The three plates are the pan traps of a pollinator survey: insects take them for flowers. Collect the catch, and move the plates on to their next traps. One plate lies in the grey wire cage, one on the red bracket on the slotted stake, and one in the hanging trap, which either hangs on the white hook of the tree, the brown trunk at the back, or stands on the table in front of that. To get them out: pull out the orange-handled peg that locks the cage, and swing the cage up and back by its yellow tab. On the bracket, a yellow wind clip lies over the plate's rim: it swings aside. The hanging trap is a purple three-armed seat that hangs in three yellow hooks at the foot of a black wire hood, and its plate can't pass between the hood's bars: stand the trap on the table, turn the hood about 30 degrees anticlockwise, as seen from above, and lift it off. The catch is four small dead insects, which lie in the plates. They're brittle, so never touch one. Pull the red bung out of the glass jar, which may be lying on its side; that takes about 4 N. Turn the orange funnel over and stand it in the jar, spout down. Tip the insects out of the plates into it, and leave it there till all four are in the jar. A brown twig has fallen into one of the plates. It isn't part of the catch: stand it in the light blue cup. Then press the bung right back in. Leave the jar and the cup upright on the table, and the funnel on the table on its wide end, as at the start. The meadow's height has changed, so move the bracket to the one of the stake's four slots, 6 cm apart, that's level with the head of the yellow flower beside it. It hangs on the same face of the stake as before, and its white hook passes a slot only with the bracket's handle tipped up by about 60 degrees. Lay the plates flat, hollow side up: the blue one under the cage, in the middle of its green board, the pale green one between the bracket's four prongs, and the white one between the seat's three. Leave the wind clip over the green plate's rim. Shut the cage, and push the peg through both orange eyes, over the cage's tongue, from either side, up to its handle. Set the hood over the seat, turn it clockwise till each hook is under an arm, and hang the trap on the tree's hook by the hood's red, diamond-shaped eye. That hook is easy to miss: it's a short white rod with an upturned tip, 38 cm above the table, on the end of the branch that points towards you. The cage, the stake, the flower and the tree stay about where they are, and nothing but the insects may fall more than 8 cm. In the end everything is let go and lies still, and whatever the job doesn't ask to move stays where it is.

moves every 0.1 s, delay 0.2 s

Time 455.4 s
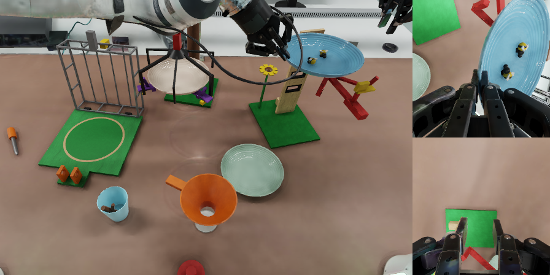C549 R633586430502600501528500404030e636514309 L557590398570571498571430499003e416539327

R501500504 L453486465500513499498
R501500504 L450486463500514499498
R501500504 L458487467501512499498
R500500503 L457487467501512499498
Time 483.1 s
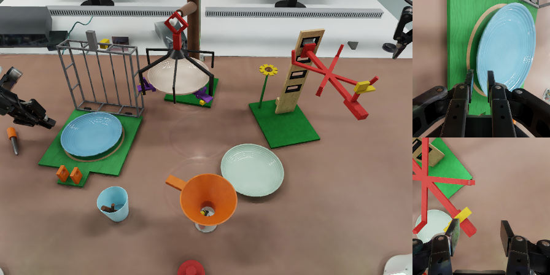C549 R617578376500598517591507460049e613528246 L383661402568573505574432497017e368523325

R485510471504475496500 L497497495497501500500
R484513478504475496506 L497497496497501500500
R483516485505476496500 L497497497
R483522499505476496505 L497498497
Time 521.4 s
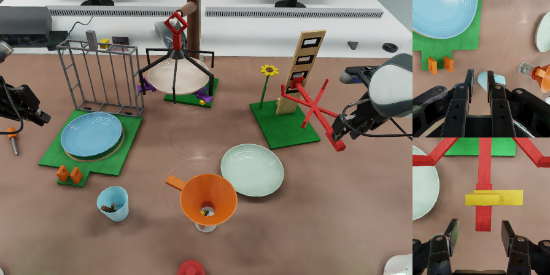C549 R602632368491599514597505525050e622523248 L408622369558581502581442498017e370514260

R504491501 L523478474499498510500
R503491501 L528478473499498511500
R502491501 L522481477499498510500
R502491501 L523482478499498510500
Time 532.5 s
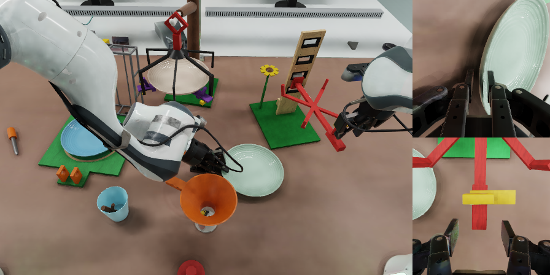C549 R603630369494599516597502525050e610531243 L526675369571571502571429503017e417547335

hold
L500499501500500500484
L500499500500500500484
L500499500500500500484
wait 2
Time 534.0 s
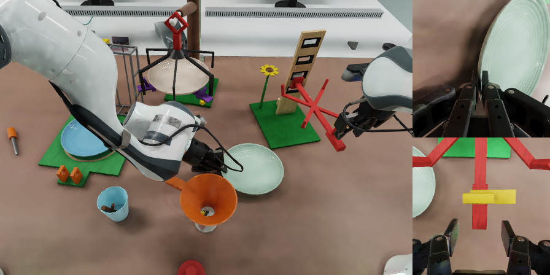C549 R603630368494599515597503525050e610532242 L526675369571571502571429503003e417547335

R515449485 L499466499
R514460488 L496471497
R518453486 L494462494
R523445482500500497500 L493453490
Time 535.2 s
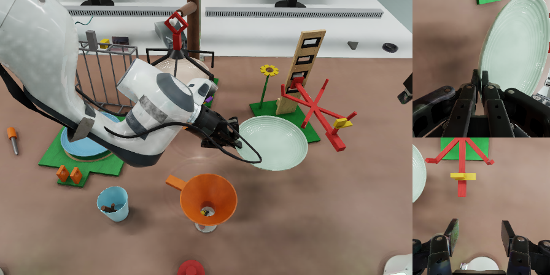C549 R621590362492598519597503525050e608542232 L533639366572569504569428503003e409529320

R545500534497501498500 L498459482
R540501531497501499500 L496465484
R539504535497501499500 L498464485498501503497
R539505538497500499500 L500463487498501503497
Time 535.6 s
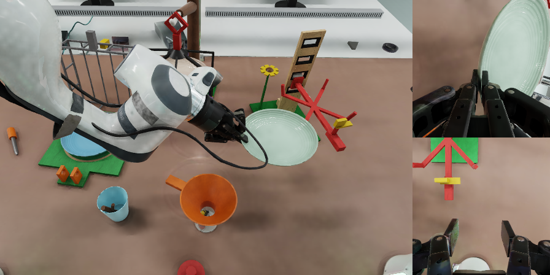C549 R630589367492598518597503525050e607536238 L535628363572569505569428503003e407525314

R541507542497500498500 L504460488498500503497
R535506536497500498500 L501468490
R534508539497500498500e529465546 L509471495
R532509543497500498500e531466549 L516474501
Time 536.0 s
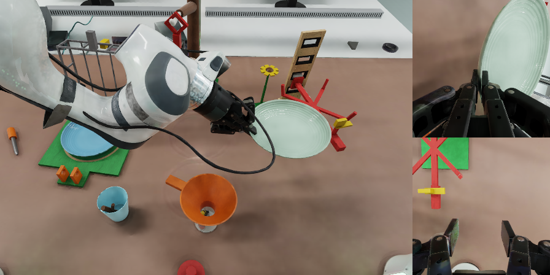C549 R638590376492598518597503525050e609528248 L539618360572569504569428503003e406522309

R533510548 L525474506
R528510541 L522479507
R527511544 L527489514498499501497
R527512546 L532499520
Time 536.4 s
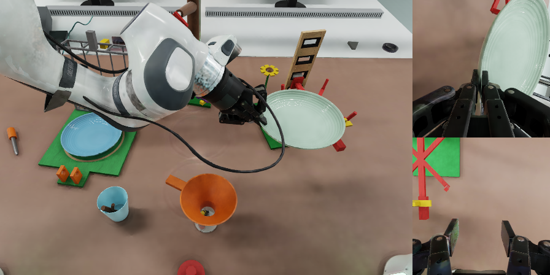C549 R644592386492598518597503525050e614520259 L544609361572570505570428503003e406521306

R528512551 L539505526498499502497
R523511542498501498500 L533507522498499502497
R520511536498501498500 L533510526
R518511531498501497500 L532511529
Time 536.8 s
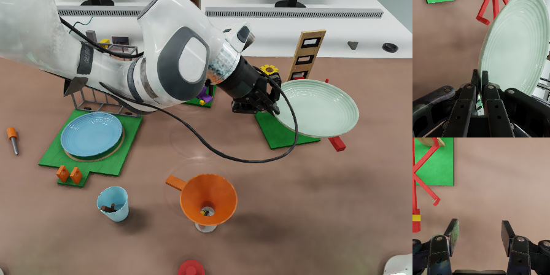C549 R648593397491598517597504525050e620515269 L551606366572570506569428504003e410524309

R517510529498501497500 L534511534
R515509523498501496500 L527509528
R513509518498501497500 L526509532499499502497
R512509513498501497500 L525510535499498502497
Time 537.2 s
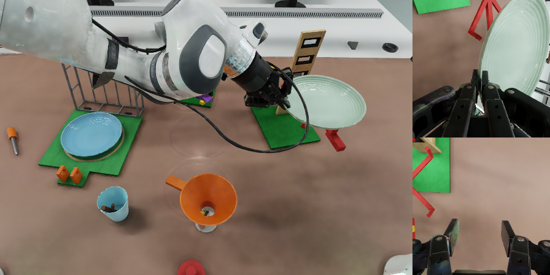C549 R650594404490598517597505526050e623513277 L559608374572570505569428504003e417531314

R512508510498501496500 L525511540499498502497
R511508509498501496500 L520509532
R511508509498501496500 L519511535
R511508509498502497500 L518511538
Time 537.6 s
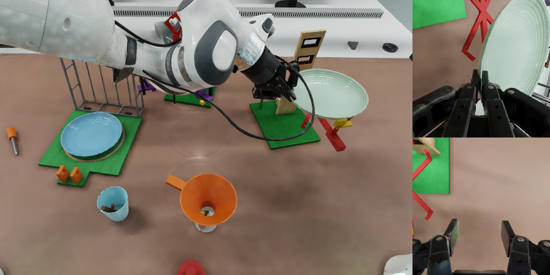C549 R651594405490598517596505526050e624512279 L565610384572569506569428505003e423538319

R511509508498502497500 L518511543499499503497
R511509508498502497500 L515510535499499502497
R511509508498502497500 L513516531
R511509508498502497500 L511521525
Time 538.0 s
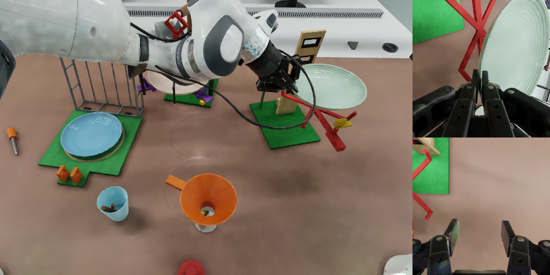C549 R651594406490598517596505526050e624512279 L569612394572570506569428505003e427547324

R510509508498502497500 L509523521499499503497
R509508508499502497500 L507521520499499503497
R505506507 L505517518499499503497
R503503505 L503514513
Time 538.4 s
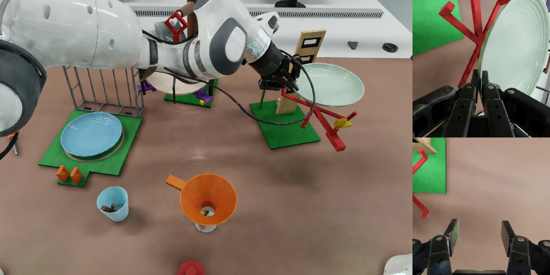C549 R652595406492598516597504526050e625512280 L572617400572569506569428505003e431555327

R502501504 L501513509499499503497
R502501503 L499513506500499503497
R502501503 L498513504500499503497
R502502502 L498514503500499503497
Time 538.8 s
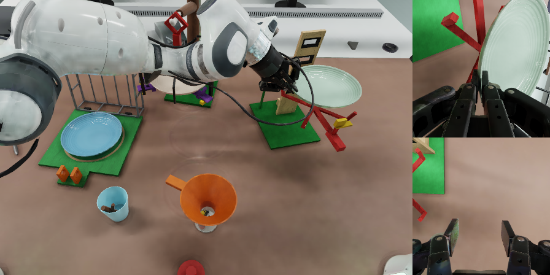C549 R653596407492598516596503526050e626512281 L573620403572569506569428506003e433560329

R502502502 L498514504
R502502502 L499511504
R503502502 L499508504
R503502502 L499505504
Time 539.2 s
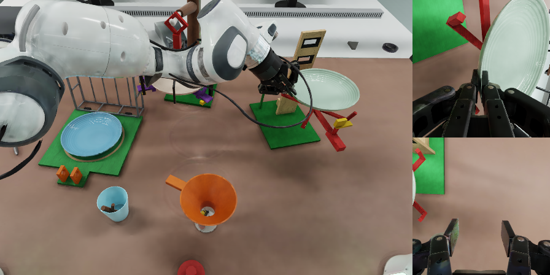C549 R653596407492598516596503526050e626512281 L573623403571570505569428506003e433562329

R502502502 L499504505
R501502502 L499503505
R501502503 L499503505
R501502502 L499504505
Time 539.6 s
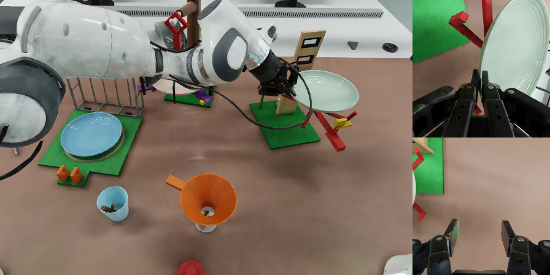C549 R653596407493598516597503525050e626512282 L573624403571570505570429506003e433562330

R500501502 L499504505
L499503504
L500503504
L500503504
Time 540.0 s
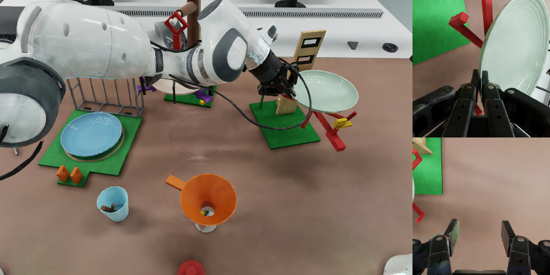C549 R653596407494599516597502525050e626512282 L573624403571570505570429506003e433562330

L500503504
L500503504
L499503504
L500502503
L500502503
L499502503
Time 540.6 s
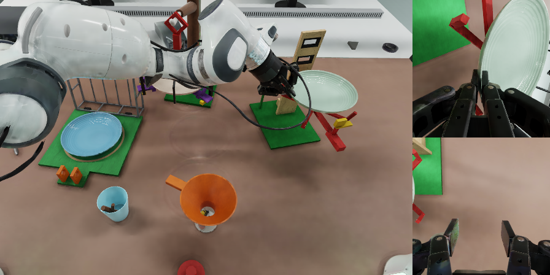C549 R653596408494599516597502524050e626512282 L573624403571570506570429505003e433562330

L499502502
L499502502
L499502502
L499501502
L499501502
L499501502
L499501502
L499502502
L499501502
L500501502
hold
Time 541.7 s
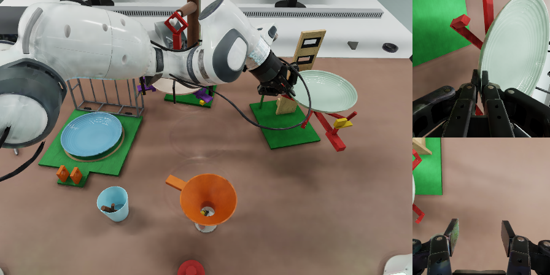C549 R654596408494599516597502524050e626512282 L573624404570571506571429506003e433563330

L500504501502501501497
L500507501503504501497
L500511501504504501497
L501514500504505501497
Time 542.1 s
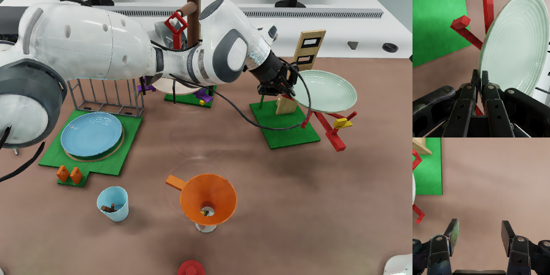C549 R653596408494599516597502525050e626512282 L573625404570571506571430505003e434563330

L501515500504504500497
L502514500503504500497
L502512500502503499497
L502507500502503499497
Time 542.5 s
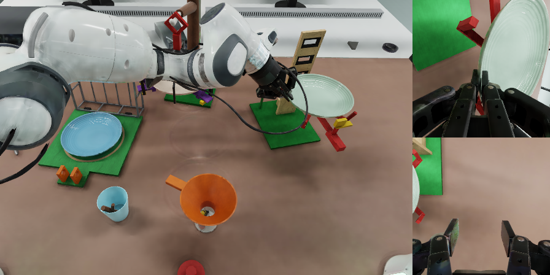C549 R653596408494599516597502525050e626512282 L573628404569572506572431503003e434564330

L503506500502502499497
L503506499502502499497
L503507499502502499497
L502507499502503499497
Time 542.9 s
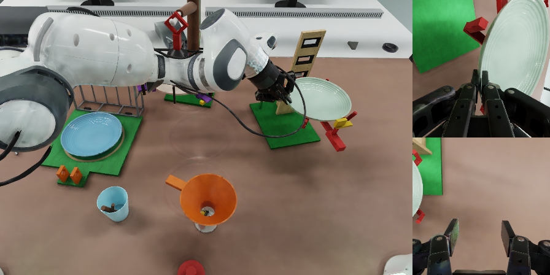C549 R653596408494599516597502525050e626512282 L572632404569572507573431502003e434566330

L502505499502503499497
L502502499502503499497
L502501499
L502501499
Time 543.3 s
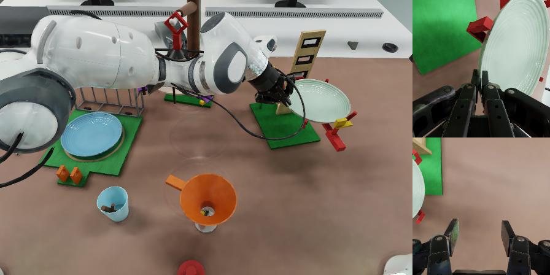C549 R653596408494599516597502525050e626512282 L573634404569572507573431502003e435567330

L502500499
L502501499
L502501499
L502501499
L502501499
L502501499
L501500499
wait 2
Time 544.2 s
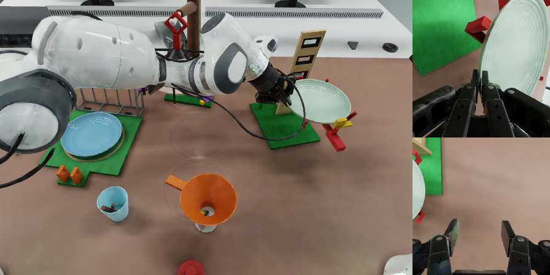C549 R653596408494599516597502524050e626512282 L573634404569572507572431500003e435567331

hold
L499500500499500499517
L499500500499500499517
L499500500499500500517
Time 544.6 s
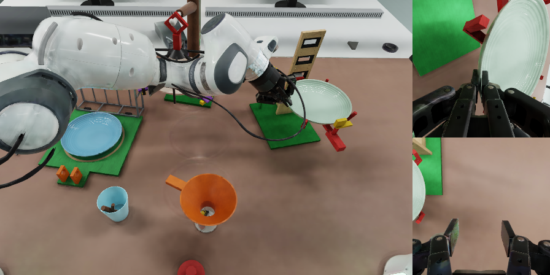C549 R653596408494599516597502524050e626512282 L573634404569572506572431499003e435567331

L499501500500500500505
hold
hold
hold
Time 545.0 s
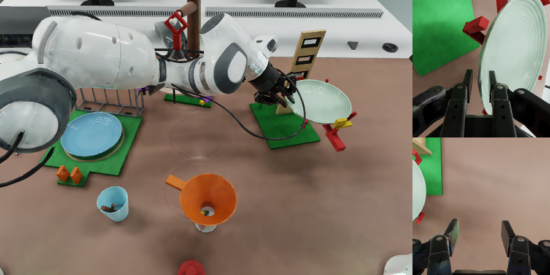C549 R653596408494599516597502524050e626512282 L573634404570572506572430499020e435567331

L499501499
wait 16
R496501499499503501500 L495494499
R492501498499506501500 L490489499
R482502497498513501500 L484484498
R473503495497519502500 L479479497
R467504492497523502500 L475477495
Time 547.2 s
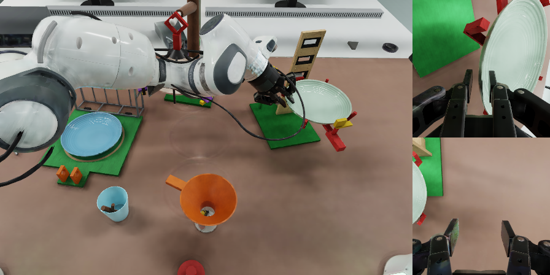C549 R653596408494599516597503522050e626512282 L573634404570571507572430499020e435567331

R464504488497525502500 L474476494
R465503484497526501500 L474478493
R465503482497526501500 L475480493
R466503479497526502500 L481486493
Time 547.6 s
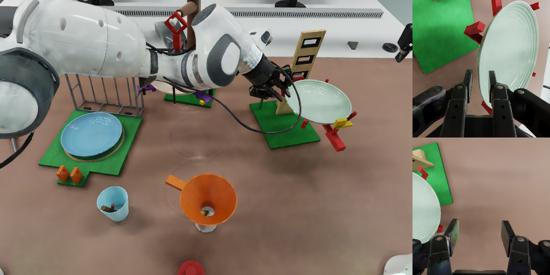C549 R644598408495599514600505498050e624512281 L568627405570571508571430498020e431559331

R467503478497527502500 L487492494
R467503477497527503500 L492496495
R466503476497528503500 L495498496
R467503475497528503500 L496498497
